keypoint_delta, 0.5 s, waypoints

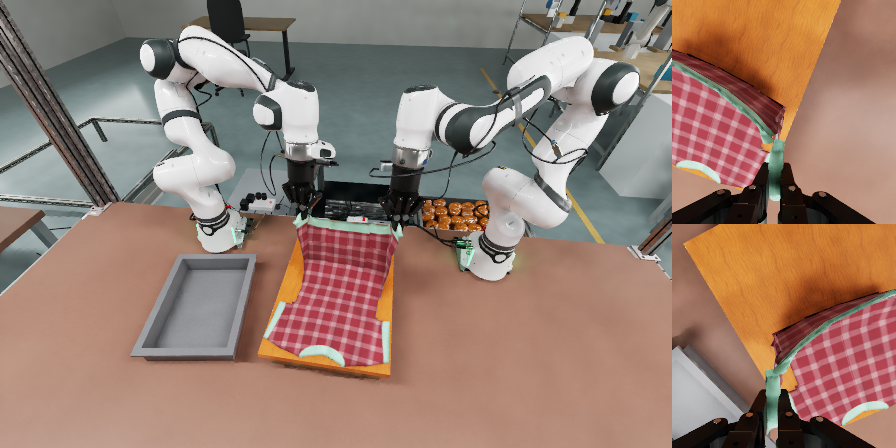R -100 605 690, -4 98 -21, 84 -8 -54, 12. L 171 594 630, -5 97 -25, 98 10 16, 12. Camera 937, 0 68 73, 100 0 0

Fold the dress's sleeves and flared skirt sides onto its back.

R512493493503494476491500506 L480502501488497487512504508
